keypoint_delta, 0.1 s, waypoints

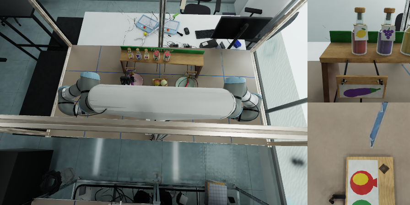R 346 1530 453, -16 99 -5, -30 0 95, 87. L -273 1293 690, 6 39 92, 100 -1 -6, 62. Camera 1540, -1 96 29, 100 1 0

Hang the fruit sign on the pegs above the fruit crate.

R499501500491499524505499473 L500500500505499499496499500
